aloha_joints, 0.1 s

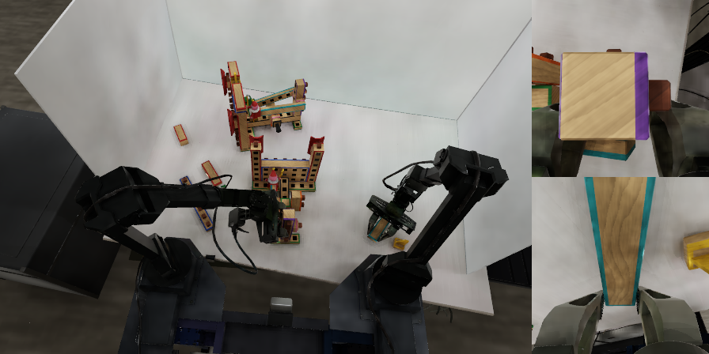R joints -17 18 48 13 52 8, 171 -298 37, -41 28 -87, -58 -81 1, 31. L joints -55 -6 54 -45 22 -110, 139 -7 130, 4 -50 -87, -100 -6 -1, 43. Camera -197 31 996, 50 3 -87, 7 -100 1
[-0.961, -0.113, 0.937, -0.786, 0.382, -1.915, 0.63, -0.299, 0.306, 0.845, 0.220, 0.902, 0.144, 0.46]

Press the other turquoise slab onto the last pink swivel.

[-0.961, -0.113, 0.937, -0.786, 0.382, -1.915, 0.00, -0.295, 0.145, 0.823, 0.231, 1.074, 0.116, 0.00]
